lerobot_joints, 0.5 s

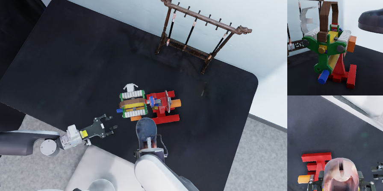R joints 120 48 -109 -120 -2 -51 69, 316 -118 259, 9 7 -99, -54 84 1, 61. L joints -13 60 72 -119 -38 -13 26, 345 73 122, 78 -58 -23, -59 -81 2, 37. Camera 321 -96 1029, 21 11 -97, 48 -88 0
{"right_j1.pos": 119.7, "right_j2.pos": 48.0, "right_j3.pos": -109.3, "right_j4.pos": -120.3, "right_j5.pos": -1.7, "right_j6.pos": -50.6, "right_j7.pos": 69.4, "right_grip.pos": 87, "left_j1.pos": -12.6, "left_j2.pos": 60.5, "left_j3.pos": 71.7, "left_j4.pos": -119.4, "left_j5.pos": -37.7, "left_j6.pos": -12.7, "left_j7.pos": 26.4, "left_grip.pos": 53}

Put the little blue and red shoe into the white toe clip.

{"right_j1.pos": 124.6, "right_j2.pos": 36.1, "right_j3.pos": -112.9, "right_j4.pos": -114.9, "right_j5.pos": -2.5, "right_j6.pos": -54.3, "right_j7.pos": 63.8, "right_grip.pos": 29, "left_j1.pos": -12.6, "left_j2.pos": 60.5, "left_j3.pos": 71.7, "left_j4.pos": -119.4, "left_j5.pos": -37.7, "left_j6.pos": -12.7, "left_j7.pos": 26.4, "left_grip.pos": 55}
